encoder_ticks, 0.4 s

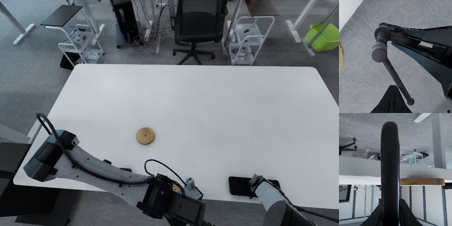R joints 142 118 64 -66 49 -54, -117 -58 37, 72 39 -58, -49 87 -1, 13. L joints -105 91 62 -45 10 -62, -118 -6 92, -25 -22 -94, -66 -67 33, 0. Camera -81 1 723, 50 8 -86, 8 -100 -4
3666,3385,2782,1295,2602,1430,13,852,3085,2755,1539,2166,1345,0

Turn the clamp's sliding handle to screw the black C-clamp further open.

3667,3386,2783,1294,2605,1428,0,851,3083,2759,1539,2160,1342,0
